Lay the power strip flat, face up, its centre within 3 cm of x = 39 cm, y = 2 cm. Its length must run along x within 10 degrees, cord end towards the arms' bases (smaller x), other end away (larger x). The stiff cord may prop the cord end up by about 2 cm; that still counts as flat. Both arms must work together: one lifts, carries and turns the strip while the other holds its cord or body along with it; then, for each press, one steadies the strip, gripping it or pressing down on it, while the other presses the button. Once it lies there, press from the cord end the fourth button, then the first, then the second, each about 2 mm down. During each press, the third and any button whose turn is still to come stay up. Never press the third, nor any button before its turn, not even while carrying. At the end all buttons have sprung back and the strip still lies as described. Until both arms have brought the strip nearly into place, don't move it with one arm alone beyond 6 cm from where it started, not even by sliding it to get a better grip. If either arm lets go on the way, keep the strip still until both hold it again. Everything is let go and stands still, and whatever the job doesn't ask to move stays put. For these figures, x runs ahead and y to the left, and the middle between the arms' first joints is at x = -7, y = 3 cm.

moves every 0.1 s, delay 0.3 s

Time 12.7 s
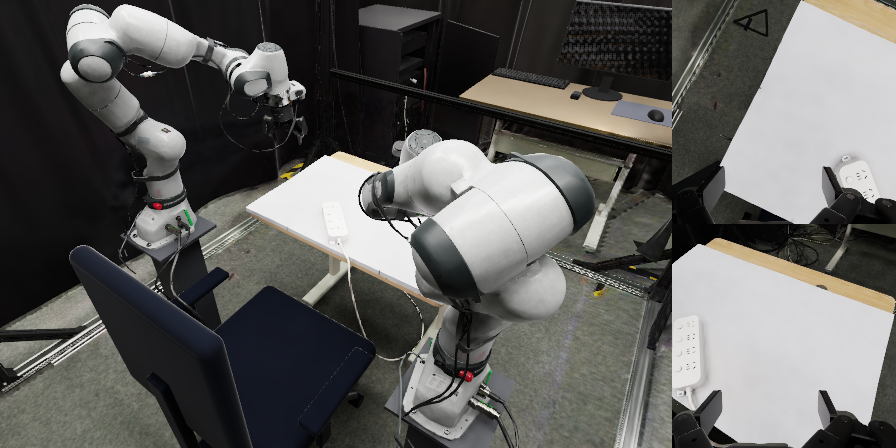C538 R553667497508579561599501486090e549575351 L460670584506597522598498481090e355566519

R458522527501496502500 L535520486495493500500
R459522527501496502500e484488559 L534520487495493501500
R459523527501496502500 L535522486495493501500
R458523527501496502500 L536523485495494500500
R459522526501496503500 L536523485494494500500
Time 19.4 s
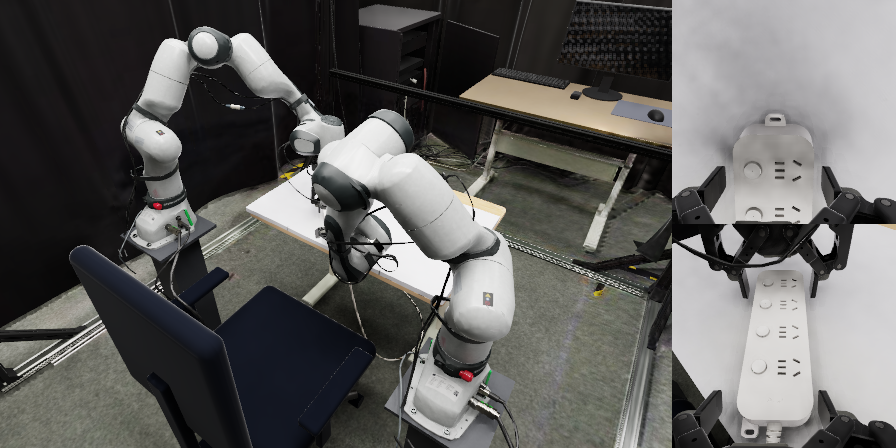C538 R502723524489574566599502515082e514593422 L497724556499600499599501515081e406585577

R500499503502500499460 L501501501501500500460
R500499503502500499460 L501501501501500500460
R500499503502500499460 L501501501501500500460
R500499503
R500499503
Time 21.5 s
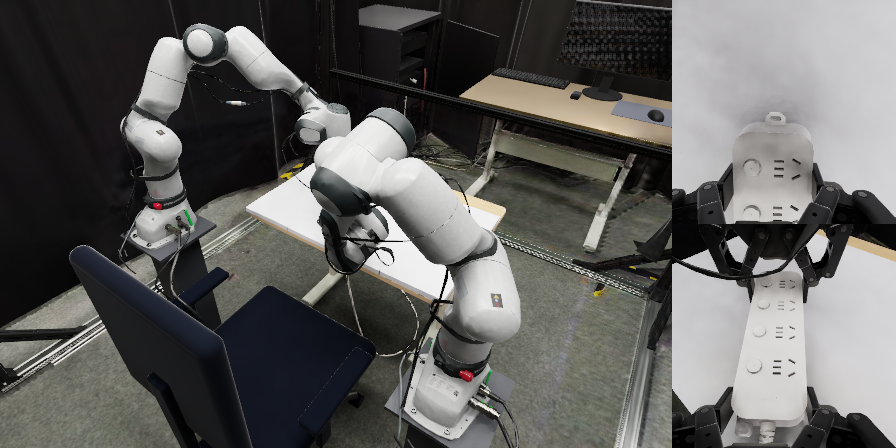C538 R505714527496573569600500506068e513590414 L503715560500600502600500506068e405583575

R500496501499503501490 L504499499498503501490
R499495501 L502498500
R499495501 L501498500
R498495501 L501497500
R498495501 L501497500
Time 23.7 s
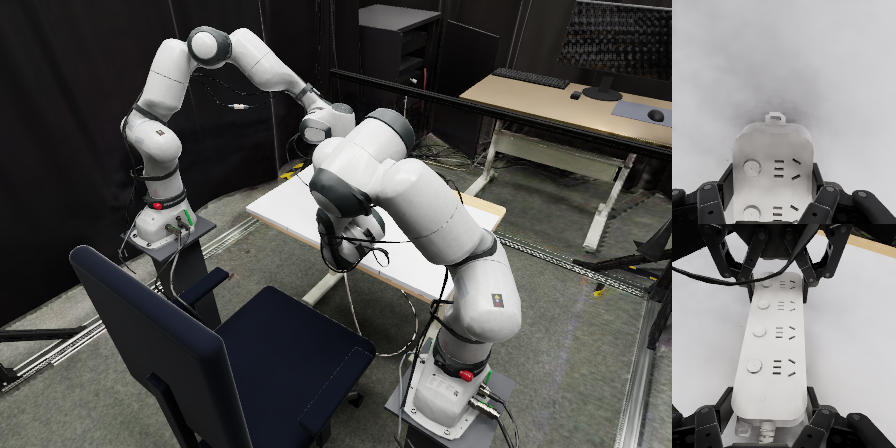C538 R506714528499573568600501501068e513590413 L505715561499600501600501500068e406585577

R504498502500503499490 L508499502500503500490
R508498506500507499490 L516499507500507500490
R513498512499513499490 L529500512500513500490
R518500517499518499490 L540501516500518500490
R516502515500515499490 L534503514501515500490
R518505518501517499490 L537504515501517500490
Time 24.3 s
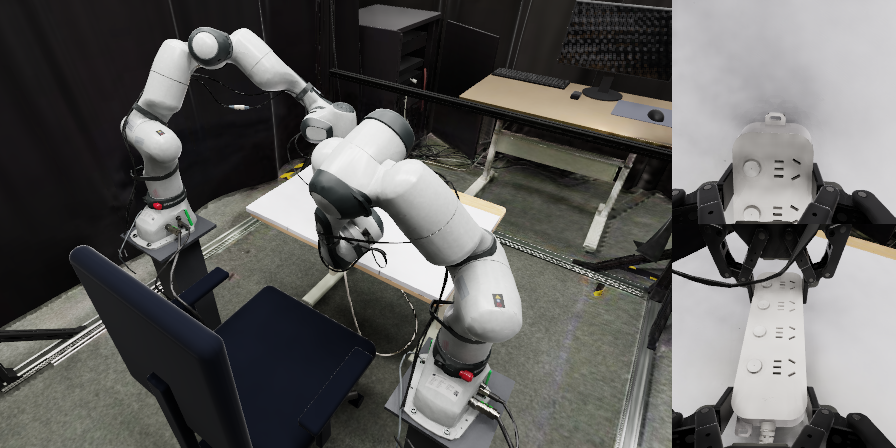C538 R506713529501573568600501497068e512590412 L507715561499600500600501497068e407586578

R519506521502519499490 L541504517502519499490
R516506519503516499490 L534504516503516499490
R519506522503518498490 L539503517504518499490
R522506525503520498490 L544503518505520498490
R518505521503516498490 L536502516506517498490
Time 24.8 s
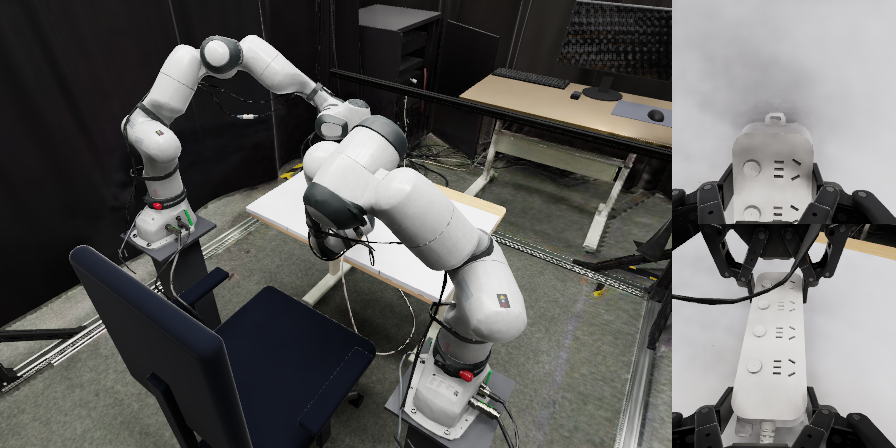C538 R511712533514576564598501478068e509593409 L519714565498600496597501478068e413594581

R521505524503518498490 L541502517506518498490
R523505526503520498490 L543501517506520498490
R520504522503517498490 L537500515506517498490
R520509522503516498490 L536505515506516498490
R519513521504514497490 L533509514506514498490
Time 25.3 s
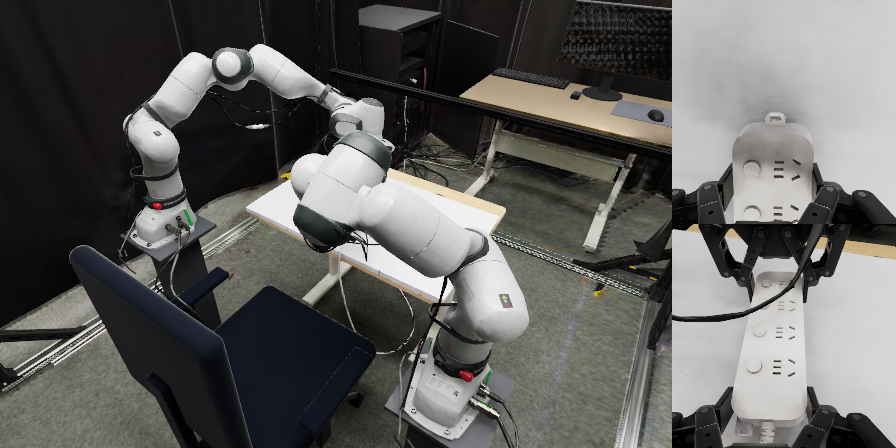C538 R516712539526576560591501460068e503600407 L530715568498600495591500459068e420604581

R517513519504512497490 L528509514506512498490
R515516517504509497490 L523512513506509498490
R512516515503506497490 L518513513506506498490
R510515513503504498490 L513512513506504498490
R508514512503503499490 L510510512507503498490
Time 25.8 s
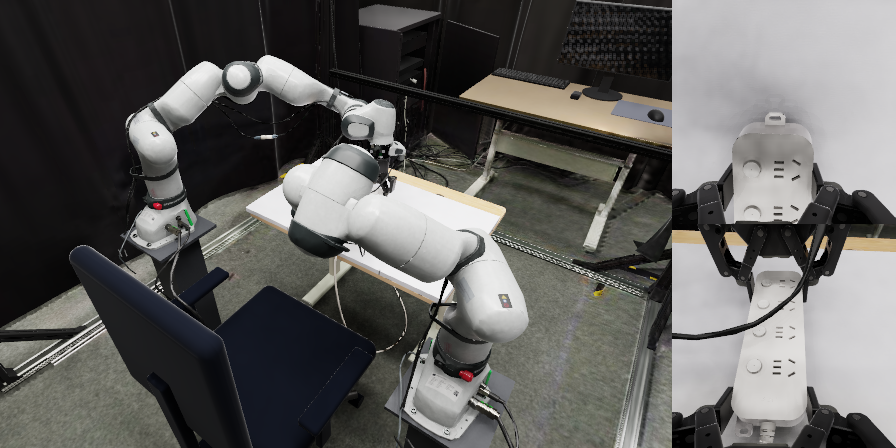C538 R521715543536576555584500445068e500608408 L539718570498600495584499445068e426613579

R507512511503503499490 L509508511507503498490
R507511511503502499490 L509507511508503498490
R507511510503502499490 L509506510508502498490
R508512510503502499490 L509507510508502498490
R508512509503502499490 L509507510508502498490
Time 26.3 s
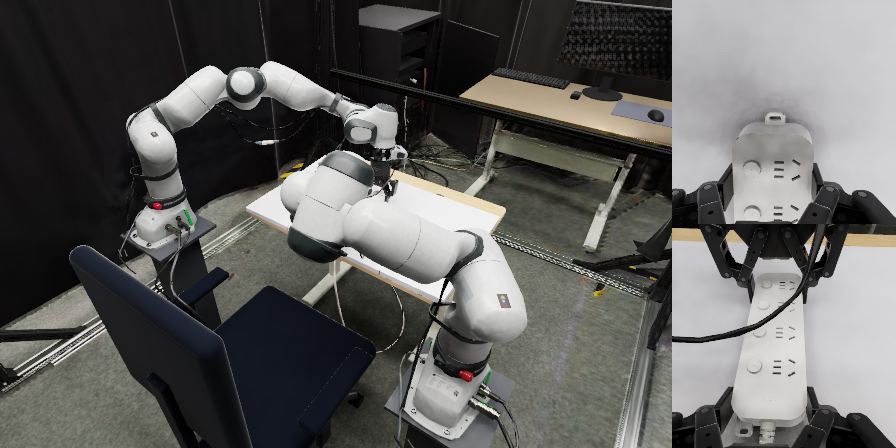C538 R521719544538575554582499443068e498612410 L540721571498600494582498443068e428617579

R508513509503502498490 L509508510508502498490
R508513509503502498490 L510508510508502497490
R508512509503502498490 L509506510508502497521
R508511509503502498490 L509504510508502497522
R508510509503502498490 L509503510507502498521
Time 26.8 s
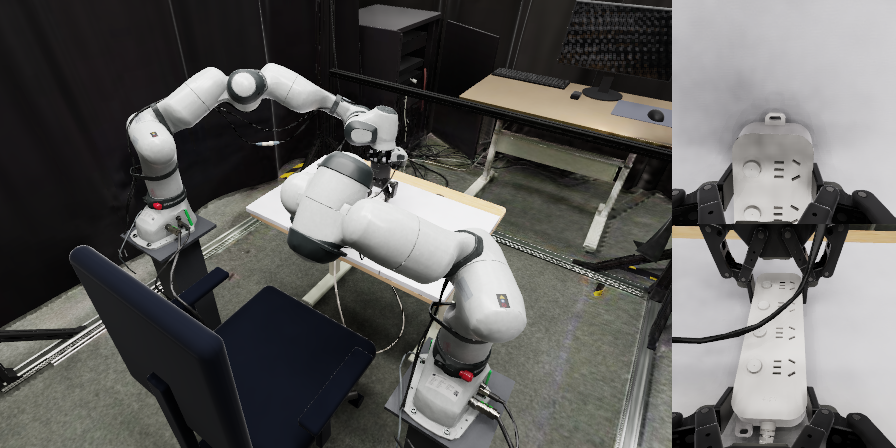C538 R521720544537575554582500443068e498613411 L540723571497600494582499443068e428618578

R508510508502502498490 L507503510507502498514
R512510507502502498490 L505504510507502499500
R513510506502502498490 L504505510507502499500
R513510506502502498490 L504505510507502499500
R513510506502502498490 L504505510507502499500
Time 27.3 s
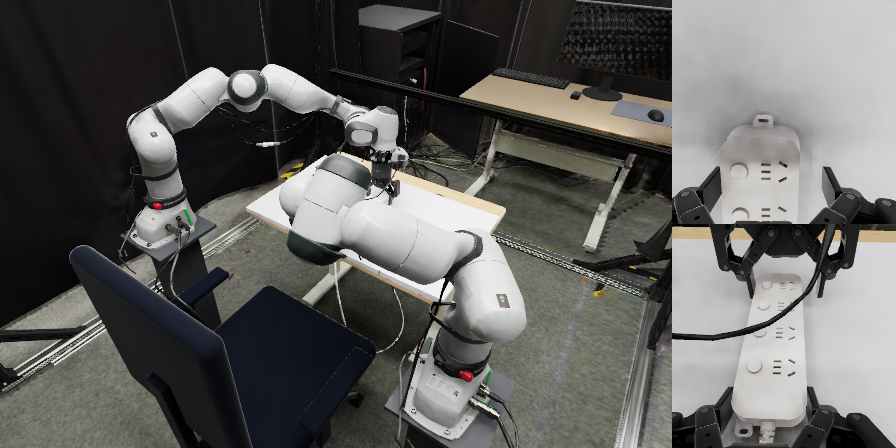C538 R520721545537575555582500443068e498614411 L542723571499600494582498443090e428619578

R513510506502502498490 L504505510507502499500
R513510506502502498490 L504505510507502499500
R513509505502502498490 L503504509507502499500
R512507504 L502502506505501499500
R509505503 L501500504503500500500
R507503501 L500499504
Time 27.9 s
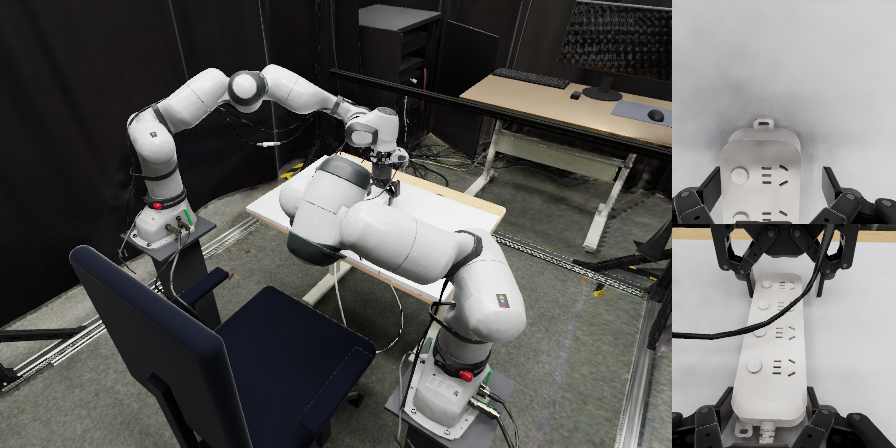C538 R521722545538574555582501443068e497615411 L542724572499600497581499442090e429619578

R506503500 L499499505
R506503499 L498500504
R506503499 L498500504
R506503499 L498500503
R506503499 L498500503
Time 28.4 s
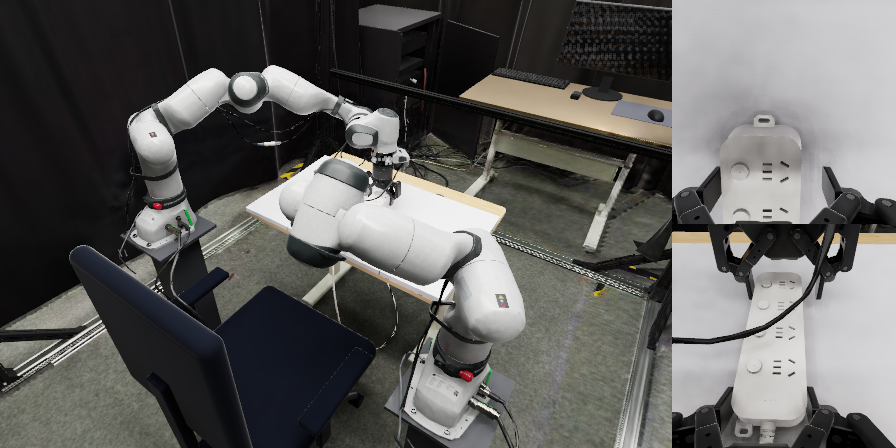C538 R522723547538573556582501443068e497617412 L543724572500600499581500441090e429620577

R506503499 L498500503
R506503499 L498500503
R505503499 L498500503
R505503498 L498500502
R505503498 L498500501
R505503498
R505503498
R505503498
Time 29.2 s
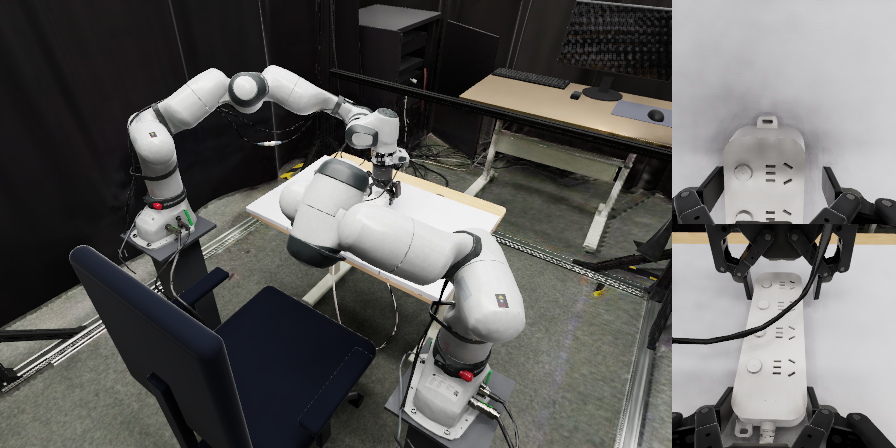C538 R522723547539573556582501442068e497617412 L543725573499600500581500442090e429619577

R505503498
R505503498
R505503498
R505503498
R503502498 L497484501
R502502499499500500490 L495469503
R501502499 L495469503
R501502499 L494459501
R501502499 L493455498
R501502499 L493455495
R501502499 L491455495496501500500
R501502499 L490455496496501500500
R501502499 L488467499496501501460
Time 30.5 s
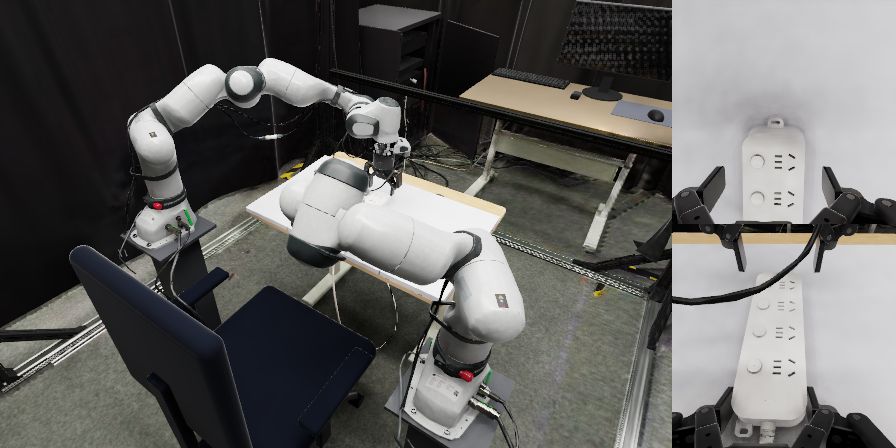C538 R522723547539573556582501442068e497617412 L543713575500600504581502442090e428614576

R501502498 L486479502496502501460
R501502498 L485496503495502501460
R501502498 L485509503495502501460
R501502498 L487518499495502501460
R501502498 L492522496495503500460
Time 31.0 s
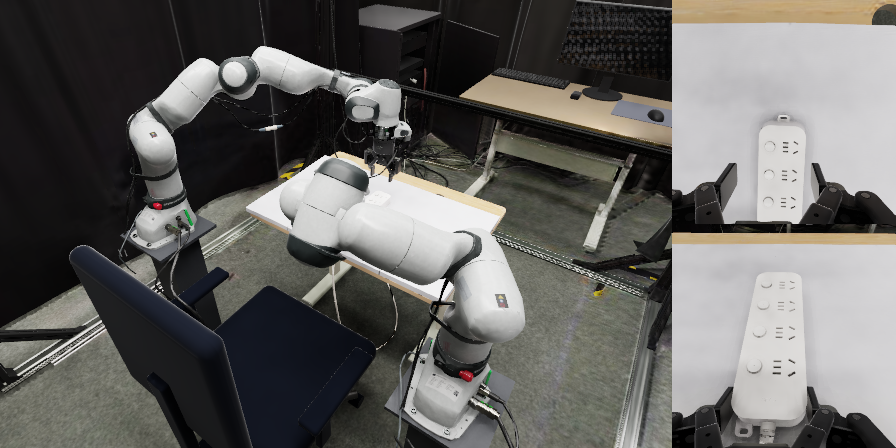C538 R522723547539573556582501442068e497617412 L542700577500600505582503443064e425608575

R501502498 L496524494495503499469
R501502498 L499526494495503498484
R501502498 L501526495496502498494
R501502498 L502524495496502498500
R501502498 L502516496496502498500
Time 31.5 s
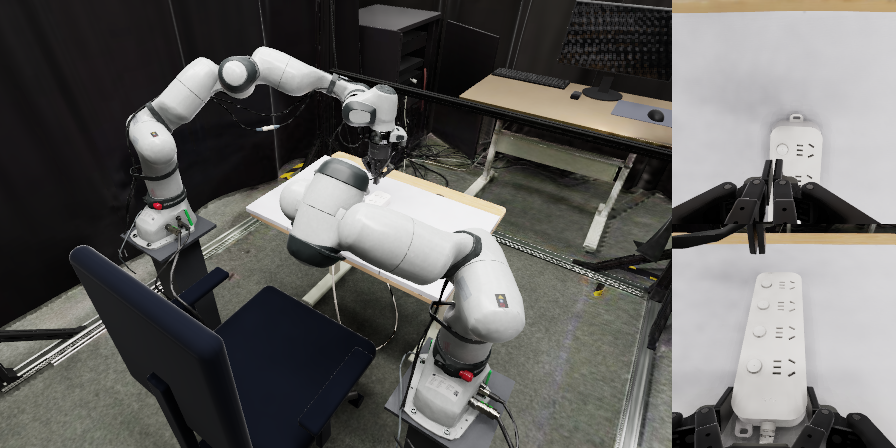C538 R522723547539573556582501442068e497617412 L539707579498600504582504443003e424608577

R501502498 L503509496497502498500
R501502498 L503503496497502498500
R501502498 L503500496497502498500
R501502498 L503500497497502498500
R501502498 L503500497497502499500
